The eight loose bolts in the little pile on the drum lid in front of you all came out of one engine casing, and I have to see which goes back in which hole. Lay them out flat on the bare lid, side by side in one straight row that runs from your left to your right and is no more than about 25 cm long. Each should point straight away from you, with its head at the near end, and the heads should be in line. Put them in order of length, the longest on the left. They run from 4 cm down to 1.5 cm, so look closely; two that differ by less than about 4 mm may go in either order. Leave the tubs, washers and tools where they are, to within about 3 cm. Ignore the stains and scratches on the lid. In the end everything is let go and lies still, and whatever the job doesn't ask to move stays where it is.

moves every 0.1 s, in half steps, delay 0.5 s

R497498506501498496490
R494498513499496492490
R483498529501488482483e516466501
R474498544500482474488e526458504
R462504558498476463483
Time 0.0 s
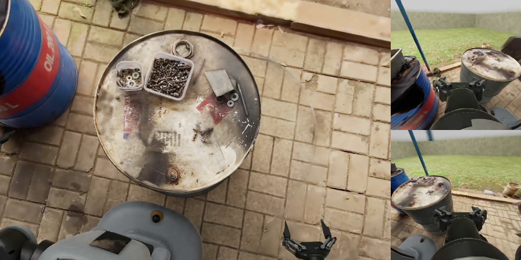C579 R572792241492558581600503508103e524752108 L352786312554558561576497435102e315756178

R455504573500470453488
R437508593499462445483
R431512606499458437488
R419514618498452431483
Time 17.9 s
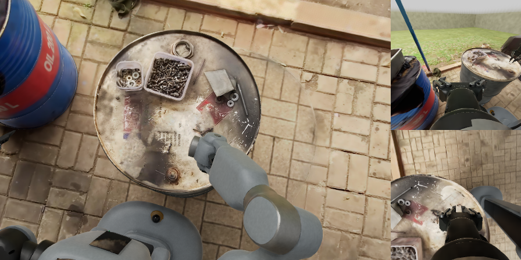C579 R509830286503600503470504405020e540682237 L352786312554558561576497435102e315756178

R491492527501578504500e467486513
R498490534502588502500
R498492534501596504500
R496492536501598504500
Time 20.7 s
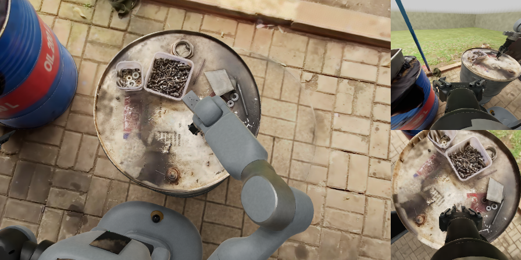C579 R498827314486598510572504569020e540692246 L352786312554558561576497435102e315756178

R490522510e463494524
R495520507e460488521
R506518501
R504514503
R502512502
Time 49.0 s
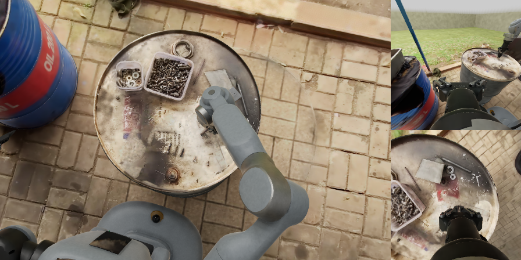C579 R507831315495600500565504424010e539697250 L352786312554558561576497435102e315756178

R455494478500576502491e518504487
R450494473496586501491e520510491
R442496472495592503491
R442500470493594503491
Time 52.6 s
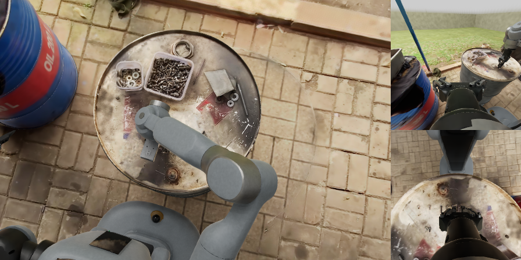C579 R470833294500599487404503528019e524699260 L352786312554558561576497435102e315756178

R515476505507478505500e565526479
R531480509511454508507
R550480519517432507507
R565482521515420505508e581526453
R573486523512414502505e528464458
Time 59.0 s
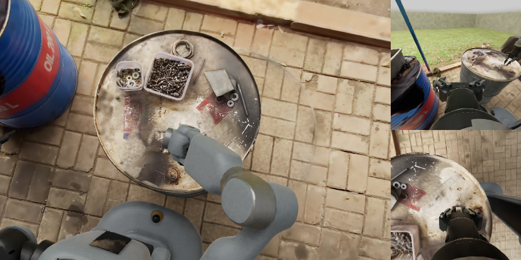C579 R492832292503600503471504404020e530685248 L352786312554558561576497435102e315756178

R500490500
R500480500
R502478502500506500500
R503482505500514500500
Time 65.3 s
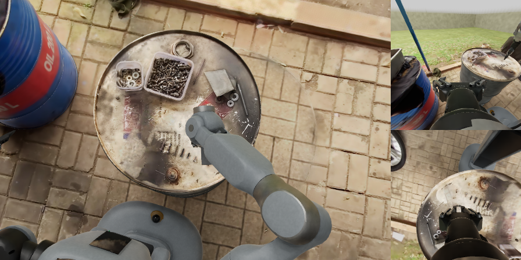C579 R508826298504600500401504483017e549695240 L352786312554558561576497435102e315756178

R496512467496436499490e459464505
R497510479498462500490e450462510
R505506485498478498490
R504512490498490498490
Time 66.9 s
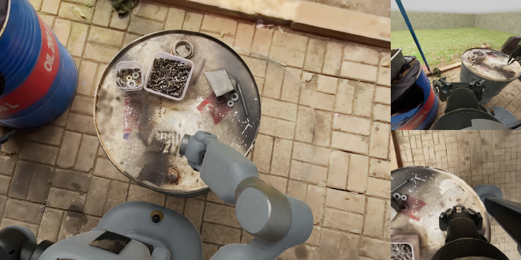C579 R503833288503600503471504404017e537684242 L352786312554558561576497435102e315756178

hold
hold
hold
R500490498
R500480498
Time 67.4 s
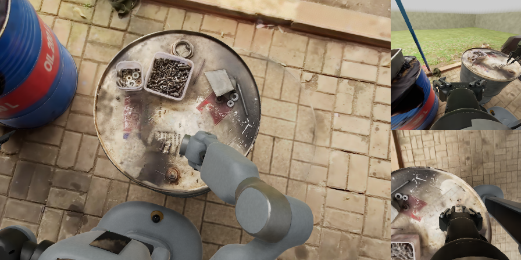C579 R503832288503600504471505404024e537683242 L352786312554558561576497435102e315756178

R498470502500512500509
R497466504500524500509
R492462513502550500516
R489460514502572500511e474470487
R489458518502586500516e449456491
R498458524501594496511
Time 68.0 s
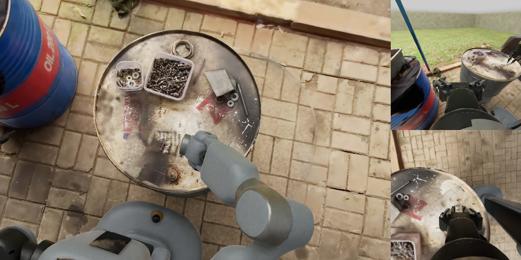C579 R503830288503600503469504405025e536682240 L352786312554558561576497435102e315756178

R496462522501600496516
R494466521501606496511
R496472522501602496507
R500476522501600494500e478490500
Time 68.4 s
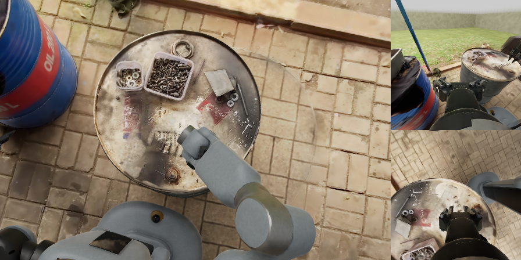C579 R501823288502600501432502426042e534678237 L352786312554558561576497435102e315756178

R505486519501572494500e524510500
R492494509500542500500
R495500505500516502500
Re514508500
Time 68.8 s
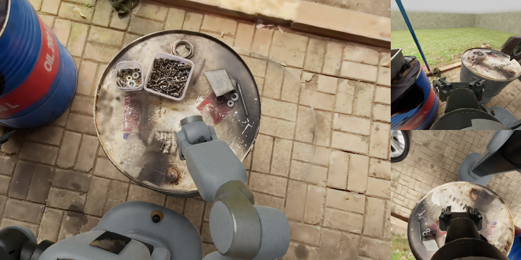C579 R499817289502600498401501484058e523670237 L352786312554558561576497435102e315756178

Re516506501
hold
hold
hold
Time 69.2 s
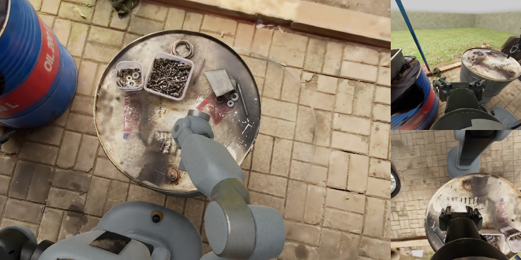C579 R499814291503600497404504528059e521670237 L352786312554558561576497435102e315756178

hold
hold
hold
hold
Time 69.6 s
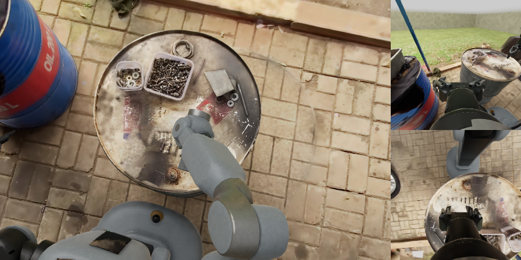C579 R499814291503600497404503528059e522670237 L352786312554558561576497435102e315756178

hold
hold
hold
hold
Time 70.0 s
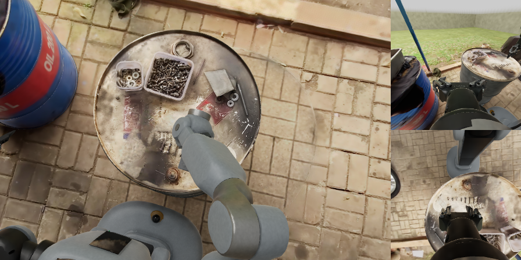C579 R500814291503600497404504528059e522671237 L352786312554558561576497435102e315756178

hold
hold
hold
hold
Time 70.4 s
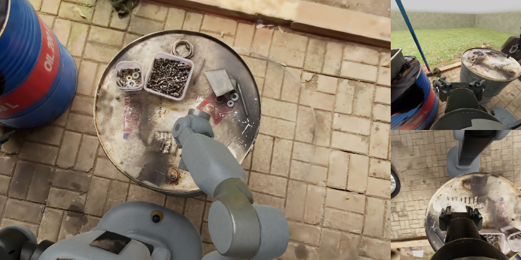C579 R500814291503600497404504528059e523671237 L352786312554558561576497435102e315756178

hold
hold
hold
hold
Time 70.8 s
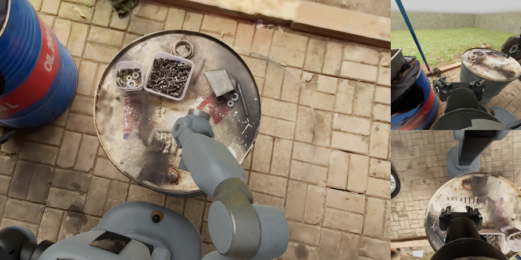C579 R500814291503600497404504528059e523671237 L352786312554558561576497435102e315756178

done
